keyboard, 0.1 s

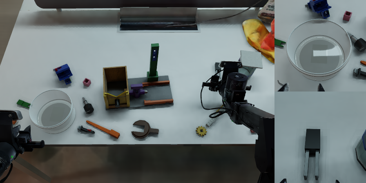R 332 803 544, 10 50 86, 99 1 -12, 42. L -326 648 265, 1 58 82, 100 -1 -1, 25. Camera 852, 0 86 51, 100 0 0

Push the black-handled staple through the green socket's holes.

R> d1 f5 w12 L> a1
